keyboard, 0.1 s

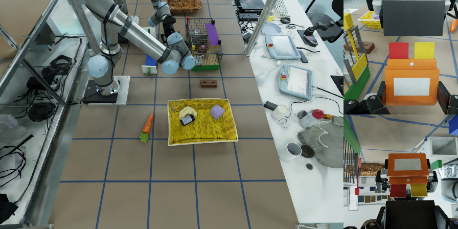R 20 772 1002, -23 29 93, -97 0 -24, 66. L 8 847 1048, 22 42 -88, -97 0 -25, 66. Camera 979, 0 87 50, 100 0 0

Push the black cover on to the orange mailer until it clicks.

R> f4 w2 x40 L> x40
